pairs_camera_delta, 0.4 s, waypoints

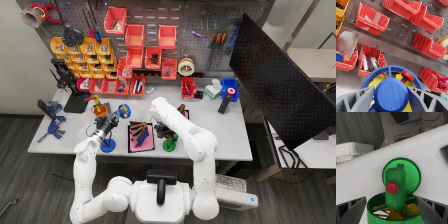R 1 157 1145, 16 64 75, -92 -18 35, 54. L -325 11 1129, 41 -71 57, 84 5 -54, 34. Camera 1198, 1 -54 -84

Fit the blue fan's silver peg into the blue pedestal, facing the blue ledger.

R: position x=+0 y=+1 z=+0 rotation rx=-0.1 ry=-0.1 rz=+0.0 grip=+1 | L: position x=-66 y=+69 z=-39 rotation rx=+15.2 ry=+11.4 rz=-14.9 grip=-34
